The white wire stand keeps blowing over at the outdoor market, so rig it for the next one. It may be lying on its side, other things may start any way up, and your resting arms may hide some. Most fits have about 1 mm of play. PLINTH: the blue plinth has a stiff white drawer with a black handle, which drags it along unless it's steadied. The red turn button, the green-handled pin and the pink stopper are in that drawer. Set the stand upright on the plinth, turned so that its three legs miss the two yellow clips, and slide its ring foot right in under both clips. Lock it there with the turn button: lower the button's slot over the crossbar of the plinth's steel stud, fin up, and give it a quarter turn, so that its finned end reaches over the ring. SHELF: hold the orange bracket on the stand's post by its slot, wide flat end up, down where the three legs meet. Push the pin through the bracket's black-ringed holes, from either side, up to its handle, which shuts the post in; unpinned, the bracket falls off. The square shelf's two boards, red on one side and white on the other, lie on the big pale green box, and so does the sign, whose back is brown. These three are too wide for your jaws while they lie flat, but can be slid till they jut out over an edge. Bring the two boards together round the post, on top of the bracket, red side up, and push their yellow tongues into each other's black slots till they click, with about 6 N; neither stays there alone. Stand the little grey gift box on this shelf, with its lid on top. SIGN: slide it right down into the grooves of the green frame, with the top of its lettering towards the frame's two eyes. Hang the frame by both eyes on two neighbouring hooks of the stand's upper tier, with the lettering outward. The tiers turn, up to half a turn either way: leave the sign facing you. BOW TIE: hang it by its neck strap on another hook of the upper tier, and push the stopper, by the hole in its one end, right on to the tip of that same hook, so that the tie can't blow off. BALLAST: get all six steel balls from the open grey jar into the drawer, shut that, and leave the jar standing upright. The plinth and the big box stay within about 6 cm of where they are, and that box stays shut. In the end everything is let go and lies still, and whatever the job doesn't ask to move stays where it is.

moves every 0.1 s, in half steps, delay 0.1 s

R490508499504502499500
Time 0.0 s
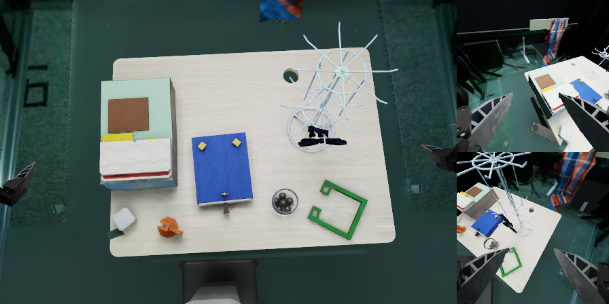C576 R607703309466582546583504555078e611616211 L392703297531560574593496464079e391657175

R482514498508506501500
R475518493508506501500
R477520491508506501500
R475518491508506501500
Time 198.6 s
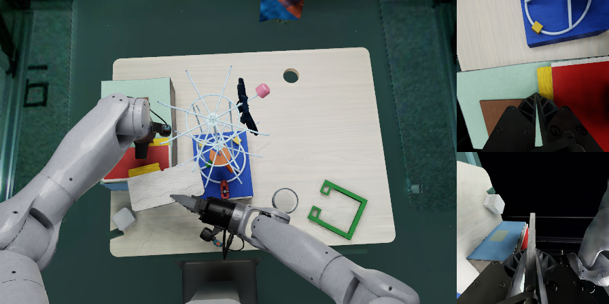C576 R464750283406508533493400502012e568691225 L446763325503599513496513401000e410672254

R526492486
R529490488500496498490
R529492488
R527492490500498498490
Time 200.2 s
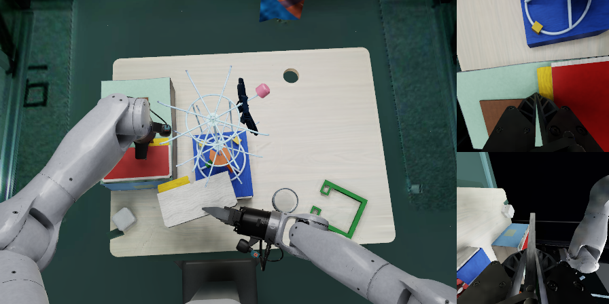C576 R485746275405514527486401503012e587679222 L446763325503599513496513401000e410672254

R517494490
R515492492
R513494492500498498490
R511494494
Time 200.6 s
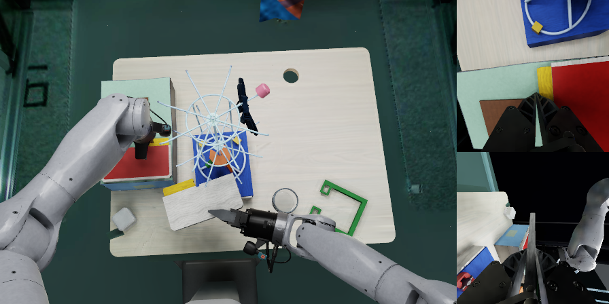C576 R488745273404515525485401504012e589678222 L446763325503599513496513401000e410672254

R511494494
R509494495
R507494495
R507492495
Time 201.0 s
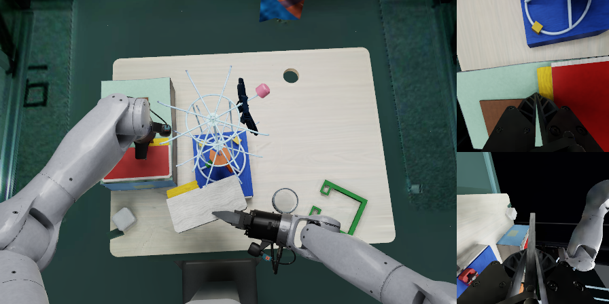C576 R490745272404516524484401504012e590676221 L446763325503599513496513401000e410672254

R507492495500498500490
R508494497
R508494497
R508494497
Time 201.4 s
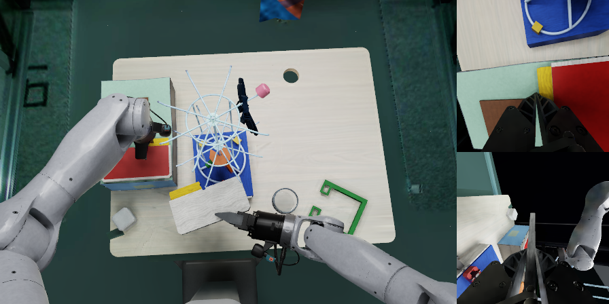C576 R492744271404517524484401504012e592675221 L446763325503599513496513401000e410672254

R507494495
R507494495500498500490
R505494495
R505494495
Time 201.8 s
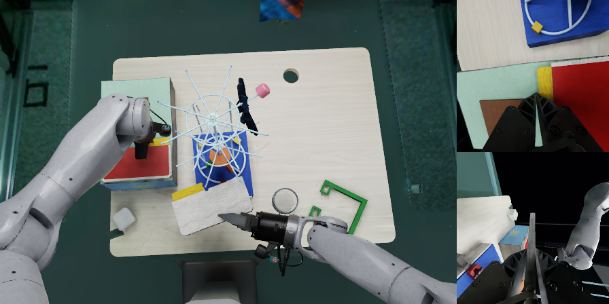C576 R494744271404517523483401504012e593674221 L446763325503599513496513401000e410672254

R504494497
R502496498
R498496498
R498496498
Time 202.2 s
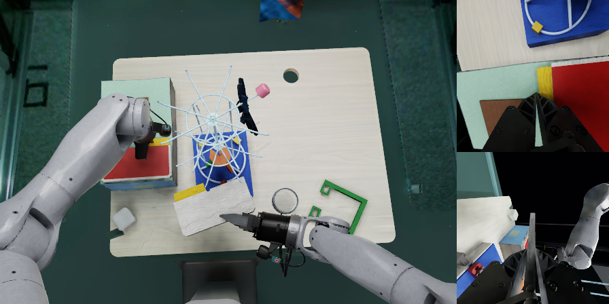C576 R494744270404517523483401504012e593673221 L446763325503599513496513401000e410672254

R498496498
R498496498
R498496498
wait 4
R500500500457508510490 L500498500
R500500500414516519490
R500500498402516523490 L501498492
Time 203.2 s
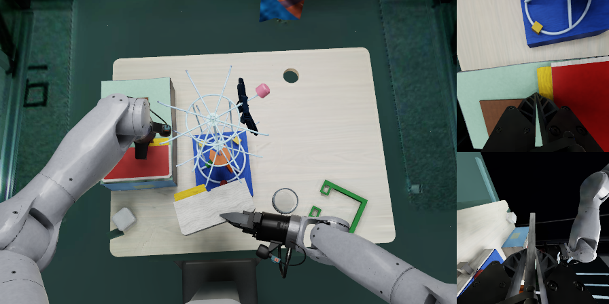C576 R495744271404517524492407536012e593673220 L447763325503599513496513401000e410672253

R497498496406514522490 L500498486
R498500498447508513490 L500498488
R498500498453508512490 L500498488
R500502498433512515490e505492524 L500498488
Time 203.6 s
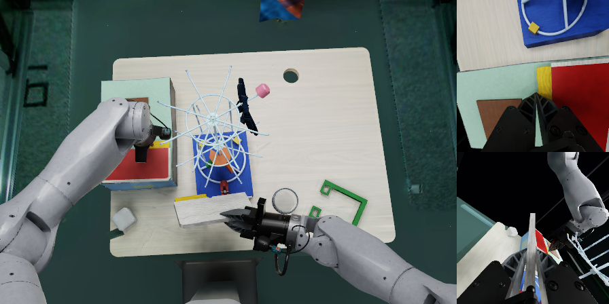C576 R494743271404517524509439579012e593673221 L447763323503599513496513401000e408673252

R499502496441508514490e505490526 L500500488
R502500498447506513490 L500500488
R500500500447508513490 L500498488
R502502498451506510490 L499498490
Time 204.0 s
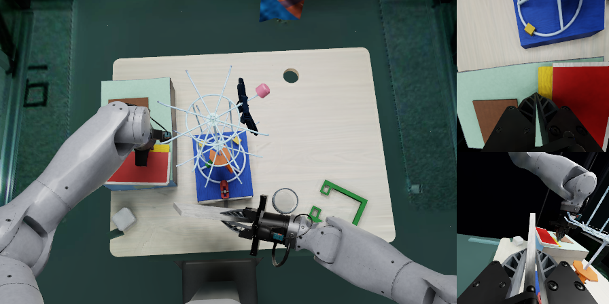C576 R494743271404517524519476595012e594672224 L447763321503599513496513401000e407673251

R502502498457506510490 L499500492
R502502500459506509490 L501500492
R500502498455506512490 L501498490
R500500500453508512490 L501498490
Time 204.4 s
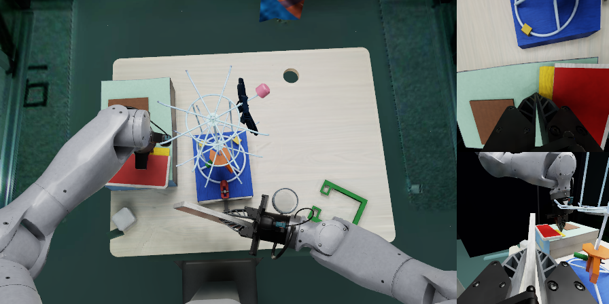C576 R494743271404517523525511596012e594671226 L447763319503599513496513401000e406673250

R498500498453508510490 L501500490
R497498496473504508490 L499500494
R500498498473504508490 L499498494
R500500498457506512490 L499498492
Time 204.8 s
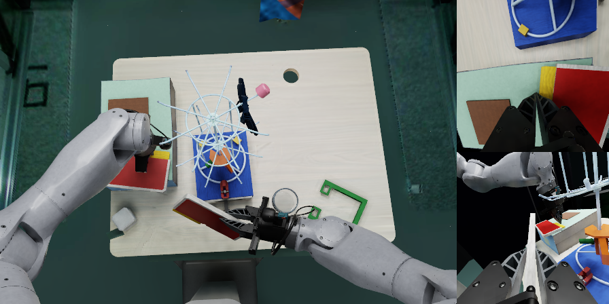C576 R494743271404518524529544585012e594671226 L447763317503599513496513401000e405673248

R499500496453506512490 L501498492
R500500498453508512490 L501498490
R498498500473506508490 L501498494
R498498498449508513490
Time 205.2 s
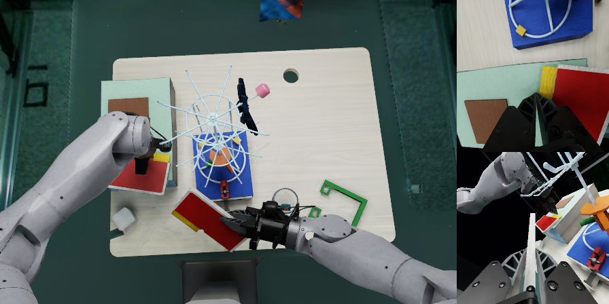C576 R495744270404518523529569567012e594672226 L447763315503599513496513401000e404673248

R498498500412516522490
R498496498406518524490
R497496496404516525490
R498498498447508515490
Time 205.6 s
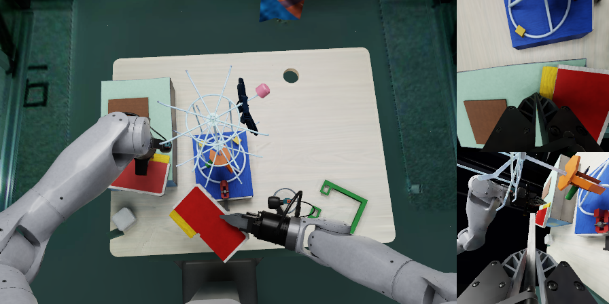C576 R495744270404518523519598501012e594672225 L447763315503599513496513401000e404673247

R498496500491502505490
hold
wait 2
R509498509500502502490 L498492502
R518498516502504502490 L498486502
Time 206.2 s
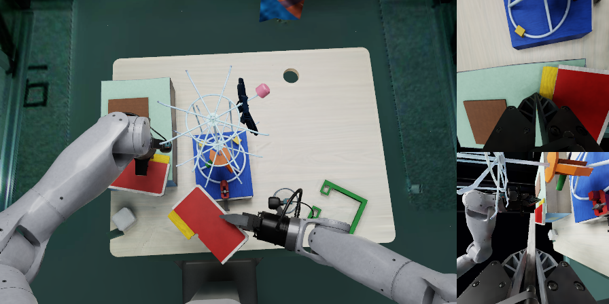C576 R495743270404517523517599497012e594672225 L447763315503599512496513401000e404673247

R525500519502504502490 L499480504
R525500521502504502490 L501478506
R525500521500506500490 L501478506
R525498521500506502490 L501478506504500497500
